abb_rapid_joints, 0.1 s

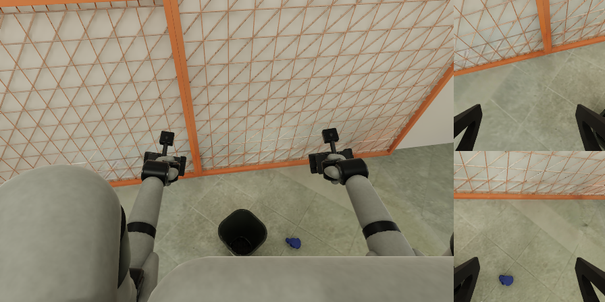R joints 5 14 1 -97 0 40 1, 594 -290 710, 74 -15 -65, 0 -97 22, 89. L joints 5 13 1 -97 -1 41 -1, 590 283 701, 73 13 -68, -1 -98 -20, 89. Torso joints 600. Base. Camera 65 60 1322, 68 1 -73, 0 -100 -1
T_ROB_R: MoveAbsJ [4.8,14.4,0.7,-96.8,0.0,40.3,0.6], vmax, fine, tool0;
T_ROB_R: g_MoveTo 89.3;
T_ROB_L: MoveAbsJ [5.3,13.2,1.0,-96.6,-1.0,41.2,-1.0], vmax, fine, tool0;
T_ROB_L: g_MoveTo 88.9;
Set_torso [600.0];
Set_base [0.0,0.0,0.0];

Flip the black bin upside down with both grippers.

Set_base [9.6,1.7,-0.2];
